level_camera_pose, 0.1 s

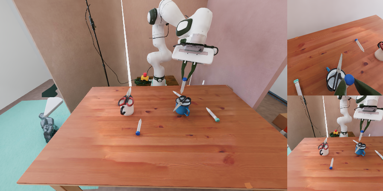R 218 268 557, -27 88 -39, -89 -6 46, 21. Camera 490, -2 55 83, 100 4 0
R554567389473588461411494546021

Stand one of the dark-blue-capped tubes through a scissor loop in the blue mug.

R558568387471584455413496549000
